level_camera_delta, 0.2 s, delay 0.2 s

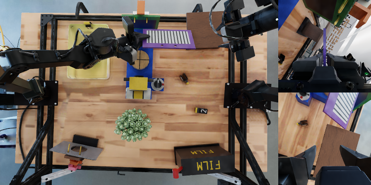R 270 515 206, -31 95 7, -31 -17 94, 48. L 21 565 226, 90 24 35, 2 -85 53, 5. Camera 737, -2 100 3, 100 2 0

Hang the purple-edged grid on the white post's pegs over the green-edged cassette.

R482499506504492502501 L482501503488501499495
